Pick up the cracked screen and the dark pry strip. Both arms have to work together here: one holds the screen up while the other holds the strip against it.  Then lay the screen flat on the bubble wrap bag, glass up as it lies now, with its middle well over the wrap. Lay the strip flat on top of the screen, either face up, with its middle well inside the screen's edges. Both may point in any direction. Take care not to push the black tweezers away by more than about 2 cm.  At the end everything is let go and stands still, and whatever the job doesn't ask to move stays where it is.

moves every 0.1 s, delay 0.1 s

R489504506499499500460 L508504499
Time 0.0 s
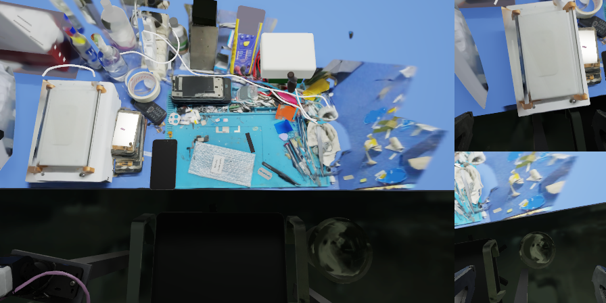C575 R605627256510587548599498483090 L386628295507588546599500485090

R478508512499497500460 L517509498499499500500
R468513517498496500460 L525513497
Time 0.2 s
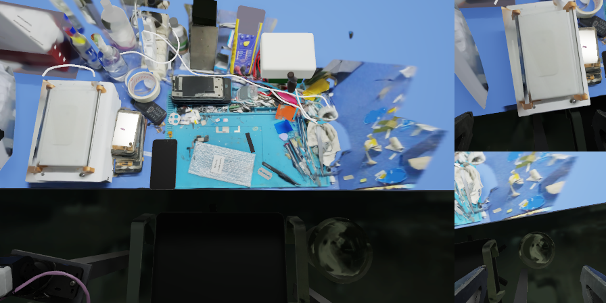C575 R604627257510587548599498484061 L387629295507589546599500484090

R466516519498497501480 L528513497499496500500
R467516521498499501489 L526512498500494500500
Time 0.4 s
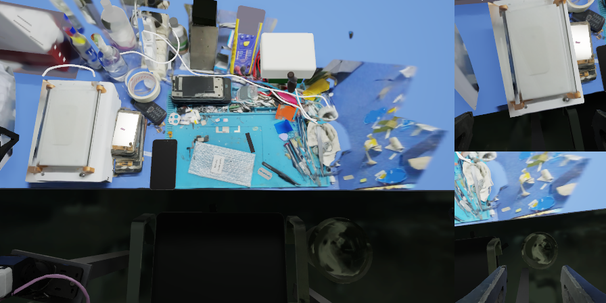C575 R597629260507588547599498489036 L392632295508590543598500482090

R478511516 L516507499501493500500
R478511516499501500500 L515508499501492499500
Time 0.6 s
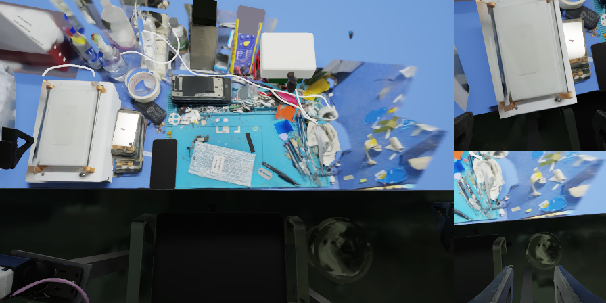C575 R591632262505589546600498493031 L398634294508590542598500481090

R475512517499501500500 L518509499501492499500
R467515520499499500500 L524513498501494500500
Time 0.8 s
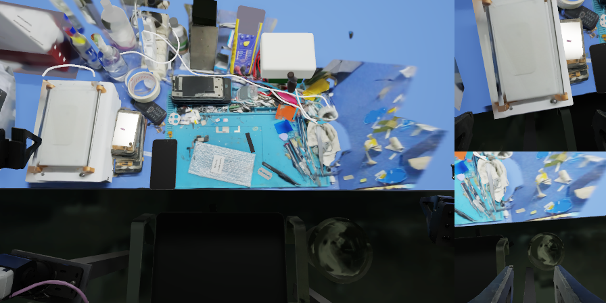C575 R587633265505589546600498493030 L400636294507590542599500484090

R476513516 L518509499501494499500
R478513516499500500500 L516510500501493500500
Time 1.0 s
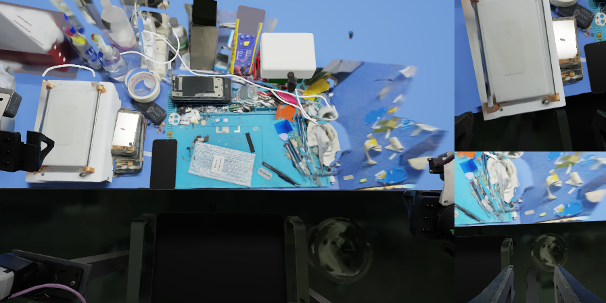C575 R581636267503589545600498497030 L405638293507591542599500483090

R475512517499500499500 L517511501501493500500
R467516521499498499500 L523517500500494500500
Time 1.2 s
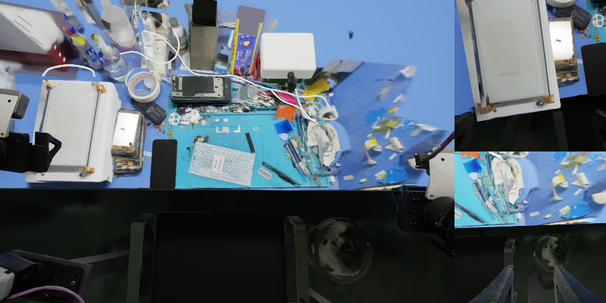C575 R578637270503590544600498497030 L408639293506590543599500485090

R474512517 L517514501499494500500
R477510517500500500500 L517514502499493500500
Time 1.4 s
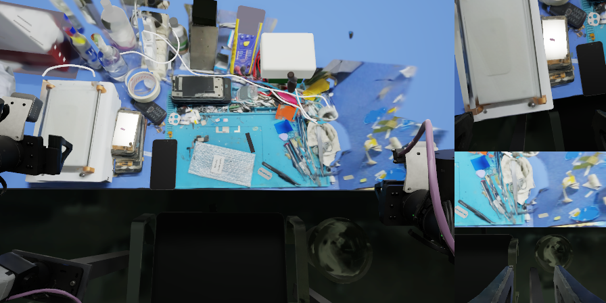C575 R572641272502590543600497501030 L412642293506591542599500485090

R475510518500500500500 L519514502500493500500
R467513521500498500500 L524518500499494501500
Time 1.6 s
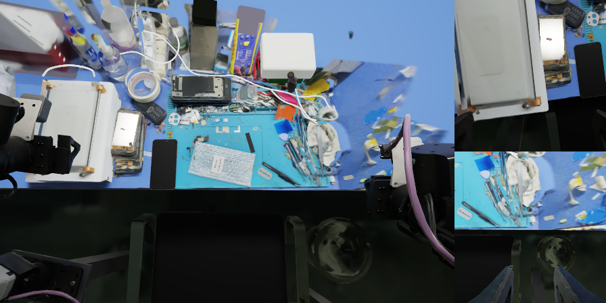C575 R568643274502591542600497501030 L415644293506591541599500487090

R474508518 L517516500499495501500
R475506519502499501500 L516516501500494501500
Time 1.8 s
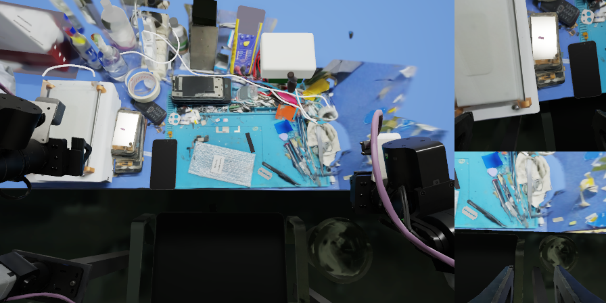C575 R563647277501592540600497504030 L420646292506591540599500487090

R473505521502498500500 L517516501500494501500
R466509524501497500500 L523519500499494501500
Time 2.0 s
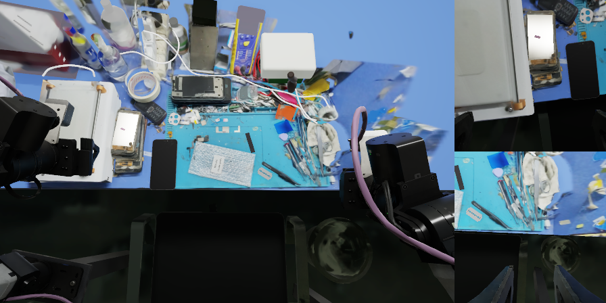C575 R559648279500592540600497505030 L422648292505591540599500489090

R473508519 L516516501499495501500
R474510518500498500500 L515517501500494501500
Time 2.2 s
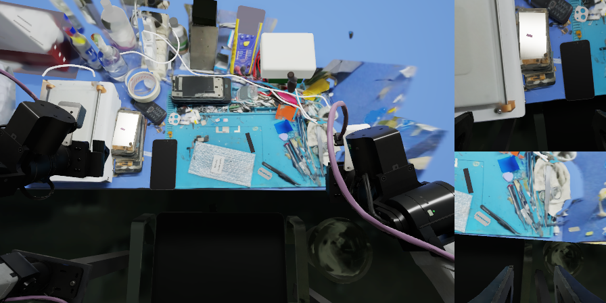C575 R553651282499592539600497508030 L427651292505592539599500489090

R473509519501498500500 L516518500500494501500
R466511523501497501500 L522521500499495501500
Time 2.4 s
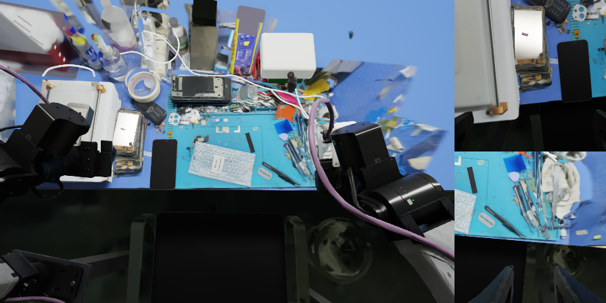C575 R550653284499592538599497510030 L429653292504592539600500491090

R473510518 L516518500499495501500
R474512518500498500500 L514519501500495501500
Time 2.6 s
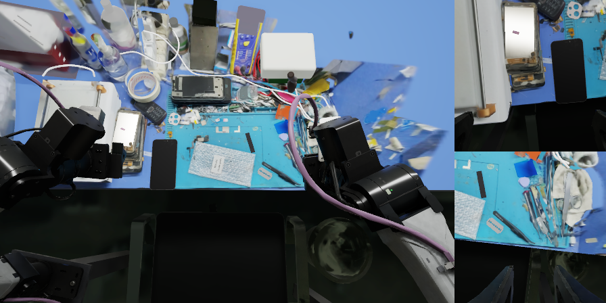C575 R545656287498593538599497512030 L434657292504592538600500491090

R473512518500497500500 L515519501500494501500
R466515522500496501500 L520523500499495501500
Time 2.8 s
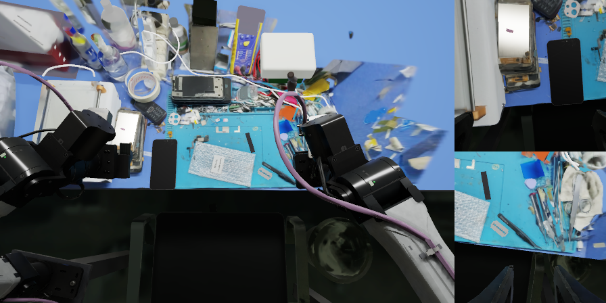C575 R541658289497593537599497513030 L436659292504592538600499492090

R474514516 L515520500499495502500
R474516515499497500500 L514520501500495501500
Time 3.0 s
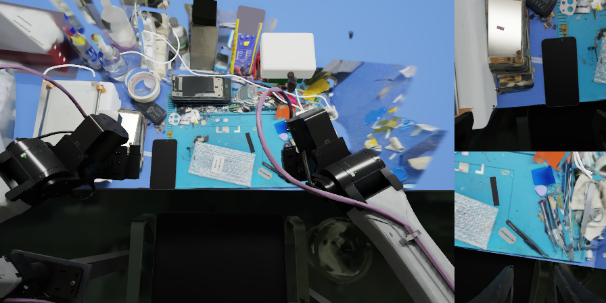C575 R536661292496593537599497516030 L440663292503593537600499493090

R473517516499497501500 L514521502500495501500
R466519521499496501500 L517526501500495502500
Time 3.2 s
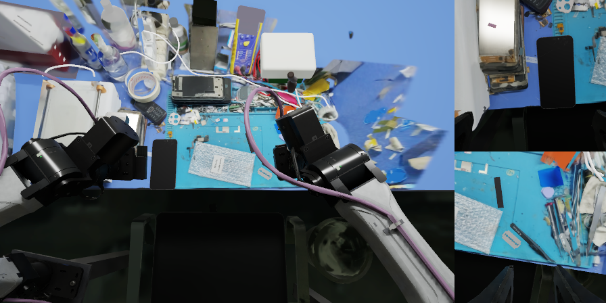C575 R533664294496593536598497518030 L443665292503593537600499495090

R473517514499497501500 L512522500499496502500
R474521513498497501500 L510523500499496502500
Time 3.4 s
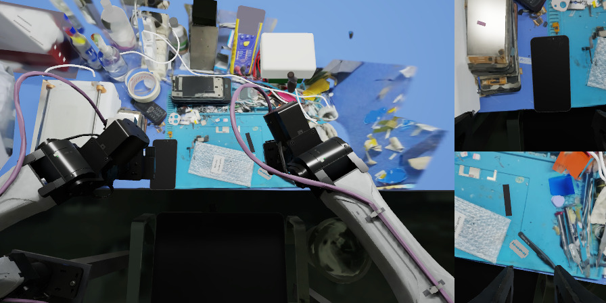C575 R528667297495593536598497520030 L446669292502593536600499495090

R475523512498496501500 L510524502500496502500
R471525517499496501500 L512528501499496502500
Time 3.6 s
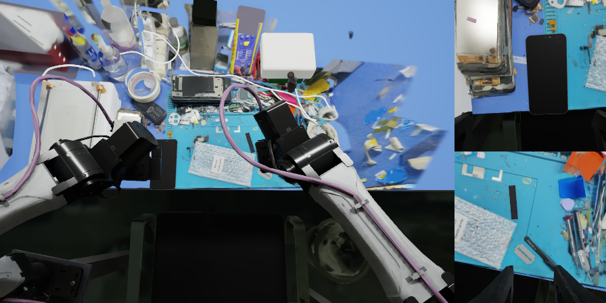C575 R525671299495594534598497521030 L448671293502593536600499497090

R475523512499496501500 L509526500499497503500
R481522508498496501500 L505523500499496502500
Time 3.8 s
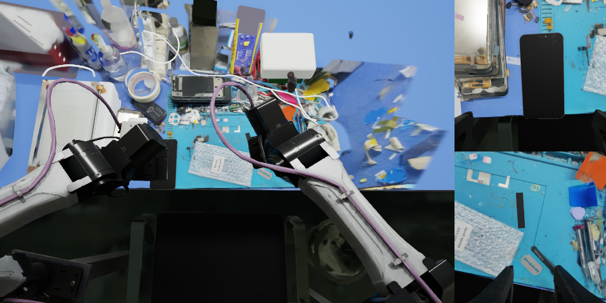C575 R521675302494594534597498523030 L450676293502594535600499497090

R486518507499496501500 L502519501500496502500
R487516508499496501500 L501519501500497502500
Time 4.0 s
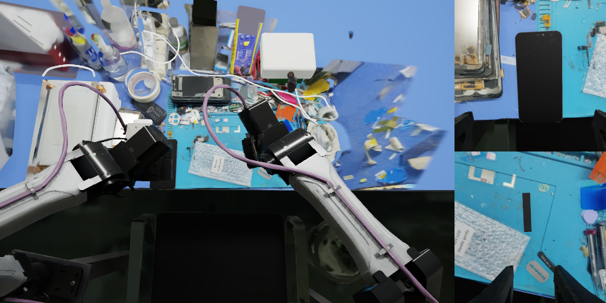C575 R519679302494594533597498524030 L452678293501594534600499498090

R488516507499496501500 L500518500499498502500
R489515505499496501500 L499516499499498503500
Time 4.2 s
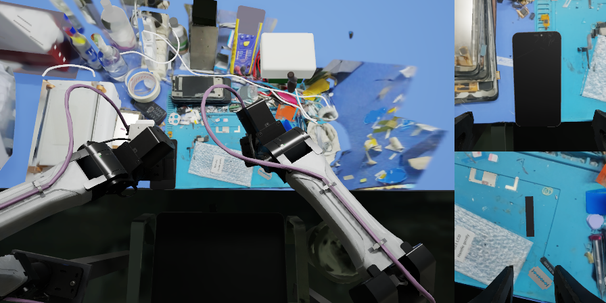C575 R518681304493594532597498525030 L453681294501594534600499499090

R490512504499497500500 L499514499499498503500
R491510503500497500500 L498513498499498503500
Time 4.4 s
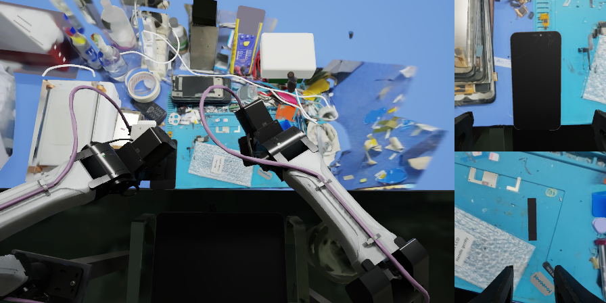C575 R517683304493595532597499525030 L453682294501594534600499499090

R491510503500497500500 L498513498499498503500
R491511502499496500500 L498512498499498503500
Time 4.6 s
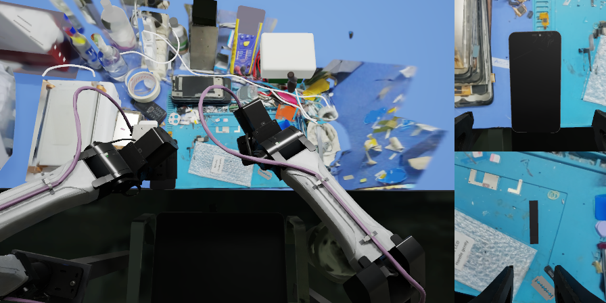C575 R516684305492594532597499526030 L454683294501594534600499500090

R492513502498496500500 L497513497499498503500
R493512501498497500500 L496511497499498503500
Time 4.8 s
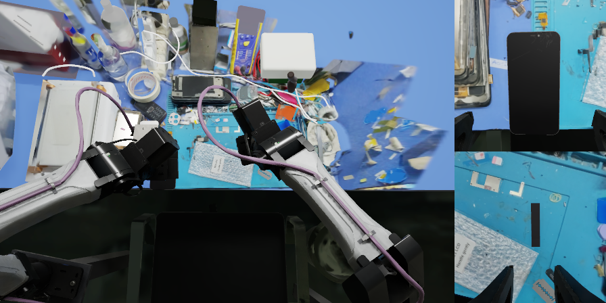C575 R516685306492594533596499526030 L454684295501594534600499500090

R494508500 L496509497499499503500
R495503500 L496507497499499503500
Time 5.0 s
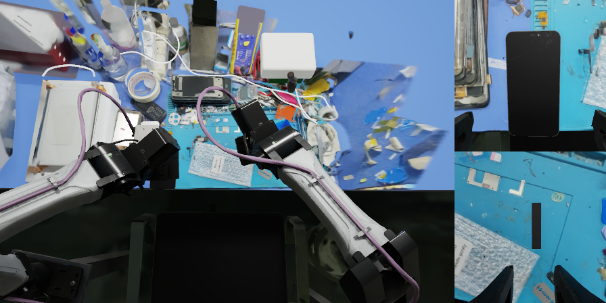C575 R515687306492595532596499527030 L454685295501594534600498500090

R495502500 L495507496499499503500
R495502499 L495507496499499503500
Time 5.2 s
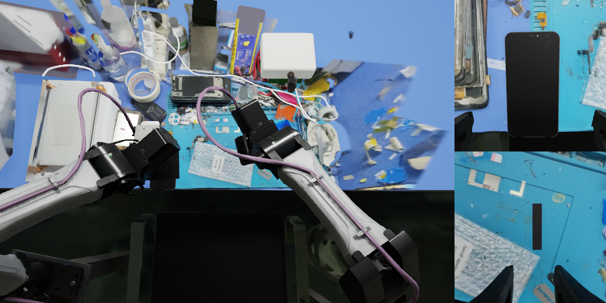C575 R515687306492594532596499527030 L454685295502594534600498500090

R496503499 L494507496499499504500
R496503499 L495506497499499503500
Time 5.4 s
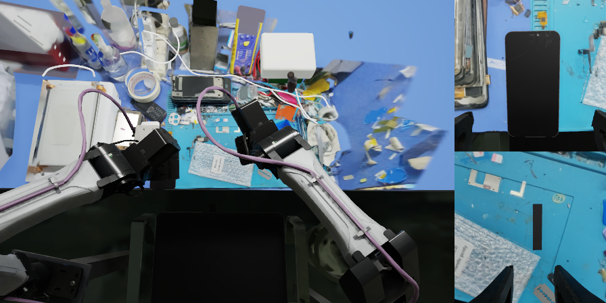C575 R515687306492594532596499527030 L454685294501594534600498500090

R497503499 L495504498499499503500
R498502499 L495502498
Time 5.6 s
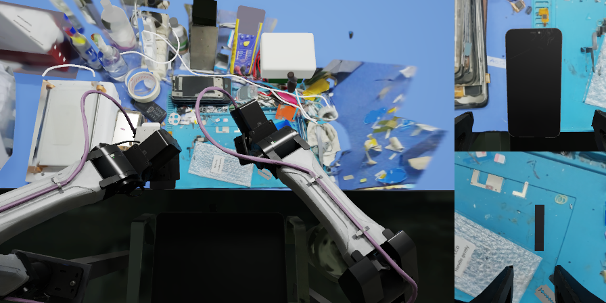C575 R514687306491594532596499528030 L454686294500594534600499501090

L497501499
R501500498 L498500499
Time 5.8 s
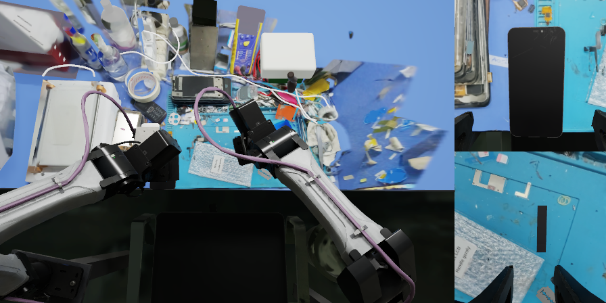C575 R514688306491594532596499529030 L453687294499594534600500501090

R501500498
hold
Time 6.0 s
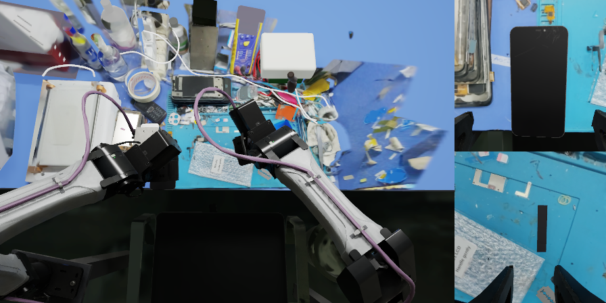C575 R514688306491595531596499529030 L453687294498594533600501501090

hold
hold
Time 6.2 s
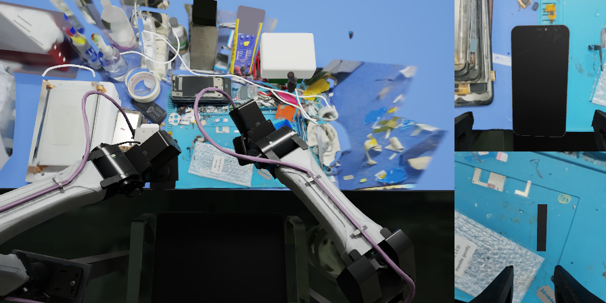C575 R514688306491595531596499529030 L453687294498594533600502501090

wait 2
R502512508 L504513504
R504522514500501500500 L507525507501501498500
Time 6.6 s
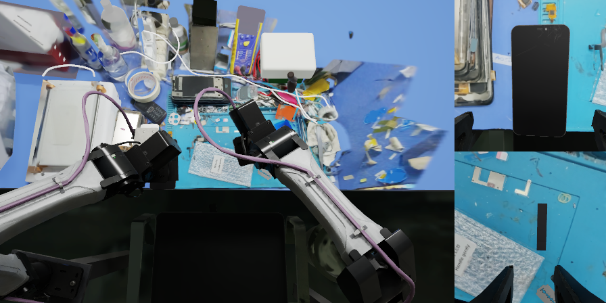C575 R514688306492595531596499529030 L453687294498594533600502501090

R504523515 L507525507
R503526513 L505526506
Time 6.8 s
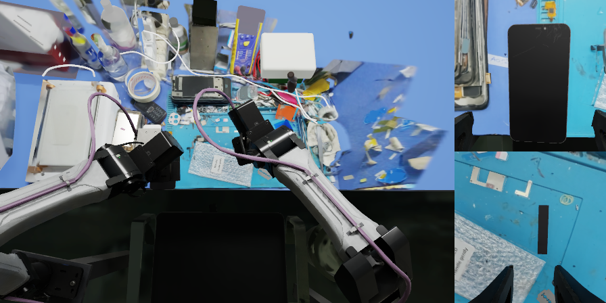C575 R514691306492595530596499529030 L453691294497595533600502501090

R504522512502502501500 L506520507501501496500
R503518512503502501500 L506519507501501496500
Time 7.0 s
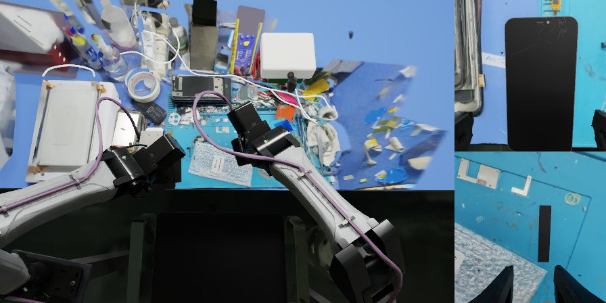C575 R514695307493595529596499529030 L454695294497595532600502501090

R504519509 L505518505501501496500
R505520506 L505514504501501497500
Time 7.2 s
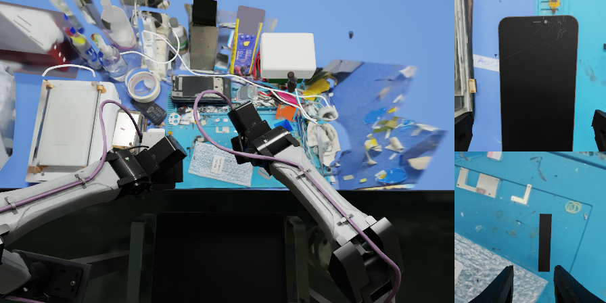C575 R513696309491595531596499529030 L454698294498594533600502501090

R506520503 L504511504501501497500
R506519503 L504510504500501497500
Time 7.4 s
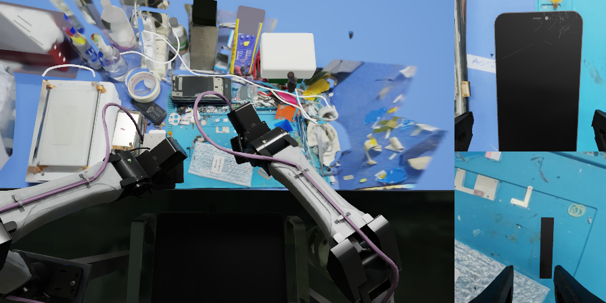C575 R513699309491595531596499529030 L454700295498594533600501501090

R506517502 L503510503500501497500
R506517502 L501511501
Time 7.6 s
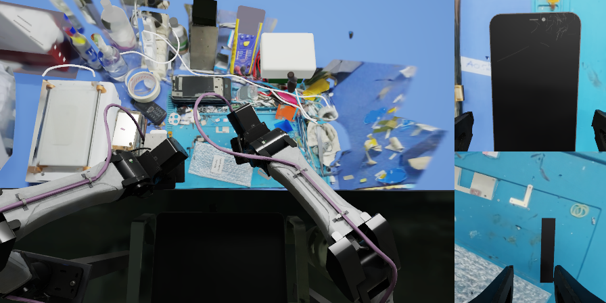C575 R513700309491595531596499529030 L455701295499594534600501501090

R507518501 L500511500
R507517501 L500510500
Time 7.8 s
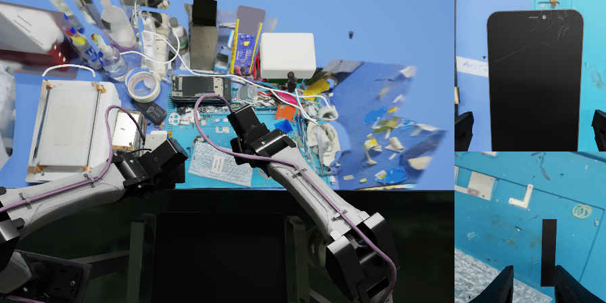C575 R513701309491595531596499529030 L455703295499594534600500501090

R507515501 L501507500
R507511501 L501505501
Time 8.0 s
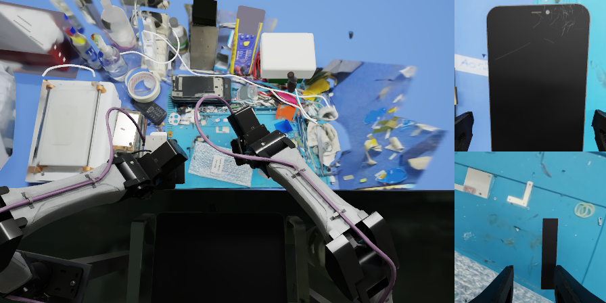C575 R513703309491595531596499529030 L454704295499594534600500501090

R507509501 L501503501
R507509501 L501503500
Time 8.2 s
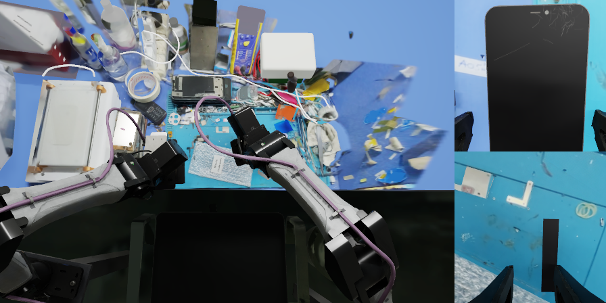C575 R513703309491595531596499529030 L455704295500594534600500501090

R507508501 L500503500
R506507501 L500503500
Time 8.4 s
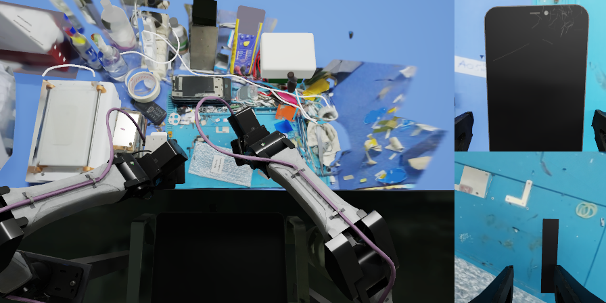C575 R513704309491594531596499529030 L455704295500594534600500501090

R506506501 L500503500
R506506501 L499503500
